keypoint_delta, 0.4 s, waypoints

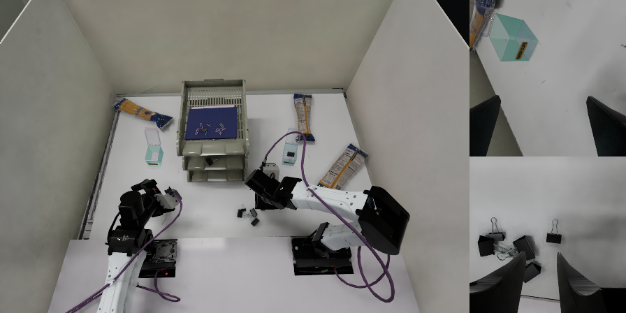R 92 909 329, -14 90 42, 99 14 4, 30. L -307 879 371, 20 46 86, 43 75 -50, 85. Camera 968, -1 86 50, 100 1 0

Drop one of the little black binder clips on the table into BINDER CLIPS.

R502515496516503504507499500 L500500500
